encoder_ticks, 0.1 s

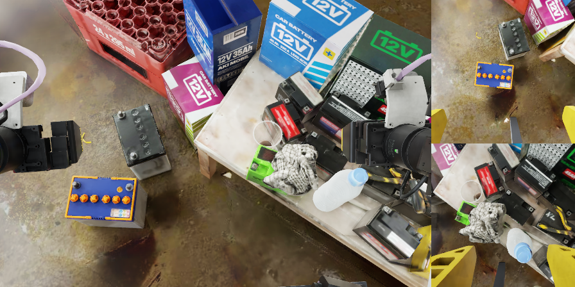R joints -17 71 85 -77 -9 -14, 262 -262 366, 49 2 -87, 0 -100 -2, 57. L joints 13 78 97 -83 5 11, 275 261 388, 45 2 -89, 3 -100 -1, 94. Camera 69 0 892, 35 -2 -94, -6 -100 0
1856,2852,3018,1177,1944,1885,57,2197,2931,3153,1101,2105,2170,94

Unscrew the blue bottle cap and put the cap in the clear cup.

1756,2756,2870,1275,1827,1753,56,2197,2931,3153,1101,2105,2170,94
